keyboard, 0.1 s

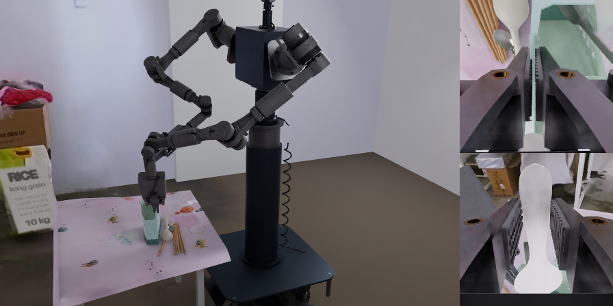R -308 636 1679, -64 41 -64, -67 11 74, 21. L -291 822 1609, -3 90 44, -100 1 -8, 2. Base. Head 0 60. Camera 967, 0 34 94, 100 0 0

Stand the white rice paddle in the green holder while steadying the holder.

R> d1 f1 q1 j1 x21 L> s1 x2
